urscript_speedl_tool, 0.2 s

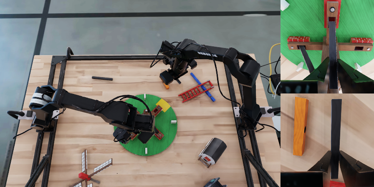R 178 976 531, 0 100 0, 83 0 56, 9. L -15 894 271, 24 94 24, -72 1 69, 9. Camera 1022, 0 91 41, 100 1 0

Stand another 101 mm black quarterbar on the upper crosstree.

speedl(in_tool([-0.019, -0.008, -0.041, 0.04, 0.07, -0.14]), a=5) # right
rq_move(255) # right
speedl(in_tool([0.000, 0.001, 0.003, -0.02, -0.01, 0.03]), a=5) # left
rq_move(255) # left
